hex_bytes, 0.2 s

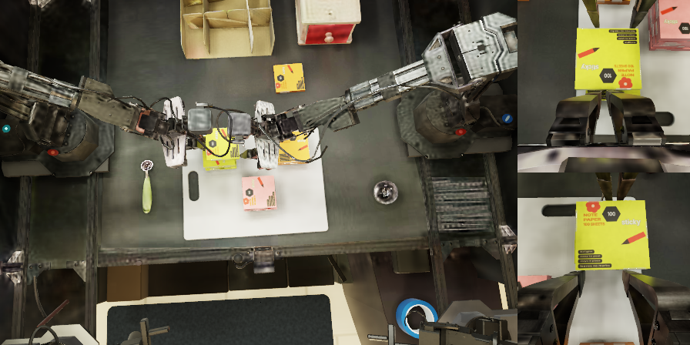R -38 915 251, -60 80 -3, -5 0 100, 40. L -136 909 259, 52 85 3, 7 -2 -100, 4. Camera 1002, 0 98 20, 100 0 0

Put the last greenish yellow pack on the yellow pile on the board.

80F7CA83A80A8027FC4E27B6832810800800800F18
